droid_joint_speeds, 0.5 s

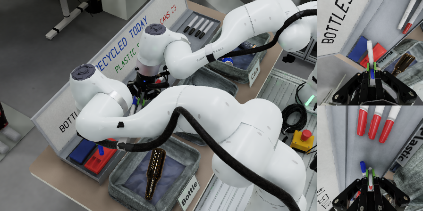R joints 46 46 -5 -65 10 122 110, 594 140 69, 8 17 -98, -94 -32 -14, 13. L joints -12 9 15 -108 -2 116 48, 596 403 140, 0 1 -100, -71 -70 -1, 14. Camera 98 865 1199, 30 -52 -80, -86 -51 1

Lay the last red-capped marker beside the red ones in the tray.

[-0.10, -0.50, -0.07, -0.71, 0.08, 0.13, 0.05, 1.00, 0.00, 0.00, 0.00, 0.00, 0.00, 0.00, 0.00, 1.00]
